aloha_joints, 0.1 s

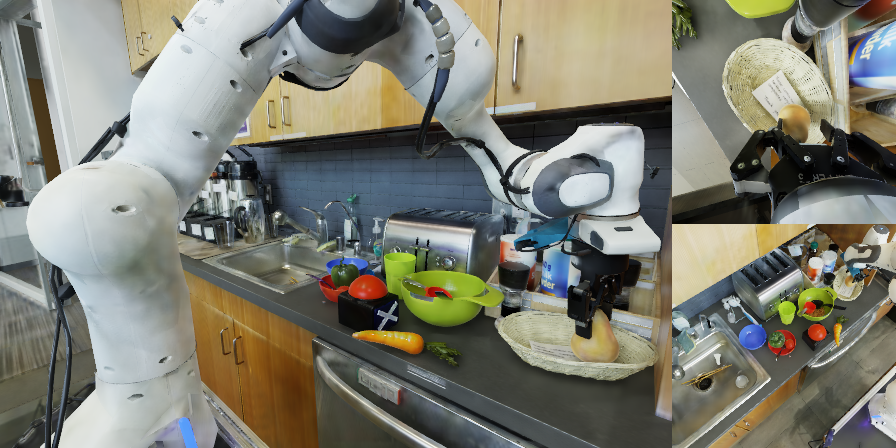R joints -30 36 -8 -98 13 141 62, 576 -414 79, 15 -3 -99, 94 -30 15, 69. Camera -118 -438 382, 73 66 -19, 67 -74 -4
[-0.520, 0.623, -0.136, -1.709, 0.220, 2.465, 1.081, 0.80]

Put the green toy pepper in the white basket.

[-0.521, 0.609, -0.138, -1.726, 0.219, 2.486, 1.076, 1.00]
